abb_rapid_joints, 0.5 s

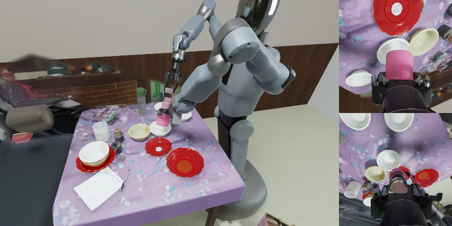R joints -72 -38 43 130 -63 33 6, 386 -140 302, 34 43 -84, -72 69 6, 53. L joints 117 74 -56 -109 102 15 -1, 437 -78 162, 18 -70 -69, 94 -9 33, 76. Camera 605 775 773, -19 -81 -56, -97 23 0
T_ROB_R: MoveAbsJ [-72.0,-37.5,43.4,130.2,-63.4,32.9,6.2], vmax, fine, tool0;
T_ROB_R: g_MoveTo 52.8;
T_ROB_L: MoveAbsJ [116.9,73.8,-56.4,-109.4,102.1,14.7,-1.5], vmax, fine, tool0;
T_ROB_L: g_MoveTo 75.6;

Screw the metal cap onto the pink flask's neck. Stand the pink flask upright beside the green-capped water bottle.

T_ROB_R: MoveAbsJ [-72.7,-41.0,42.0,130.1,-62.6,29.4,7.1], vmax, fine, tool0;
T_ROB_R: g_MoveTo 12.5;
T_ROB_L: MoveAbsJ [117.4,72.9,-57.2,-109.2,102.6,14.1,-1.7], vmax, fine, tool0;
T_ROB_L: g_MoveTo 35.0;
